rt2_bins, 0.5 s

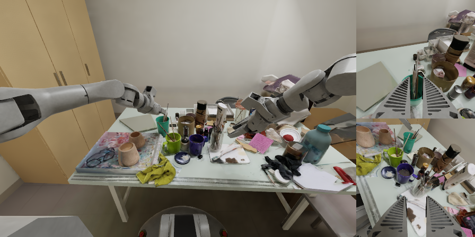R 308 -232 203, 51 35 -79, 78 -58 24, 49. L 534 124 186, 73 -29 -62, -36 -93 2, 29. Base. Camera -237 25 593, 86 0 -50, 0 -100 -1

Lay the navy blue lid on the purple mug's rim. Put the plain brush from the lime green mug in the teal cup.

0 128 161 105 134 134 85 116 119 128 138 120 140 125 190 128 128 128
